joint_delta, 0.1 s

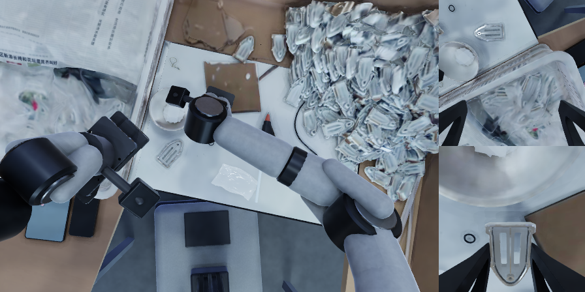R joints -48 11 -63 -82 -2 79 -52, 462 -26 49, -2 -1 -100, 91 -41 -1, 37. L joints -45 78 -35 -142 -10 3 -89, 360 157 263, 2 -2 -100, -69 73 -3, 89. Camera 322 9 769, 10 -6 -99, -6 -100 6

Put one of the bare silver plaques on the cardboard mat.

R466426535671491440479490 L501505498495500501503499
